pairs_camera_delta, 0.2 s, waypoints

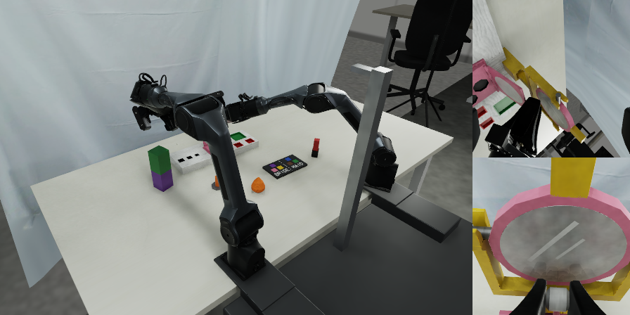R -105 -145 1301, -49 2 87, 82 -31 48, 14. L -217 -154 1155, 19 10 98, -41 -90 17, 95. Camera 722, 0 -84 -54

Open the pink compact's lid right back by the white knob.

R: position x=+0 y=+1 z=+1 rotation rx=-0.1 ry=+0.5 rz=+0.4 grip=+19 | L: position x=+19 y=+18 z=-2 rotation rx=-3.2 ry=+0.6 rz=+8.9 grip=-41
